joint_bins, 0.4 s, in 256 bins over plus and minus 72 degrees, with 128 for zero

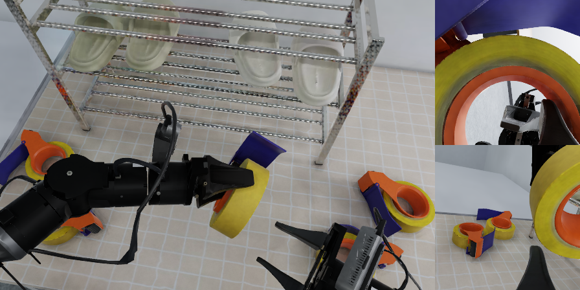R joints 22 57 -21 -64 -55 36, 173 -53 272, 35 94 2, 90 -34 26, 51. L joints -29 66 -56 -81 44 9, 232 11 341, 29 -93 -20, -13 -25 96, 32. Camera 13 2 768, 54 10 -84, 18 -98 0

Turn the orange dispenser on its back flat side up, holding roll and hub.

138 132 126 138 134 123 127 128 128 128 128 128 129 0
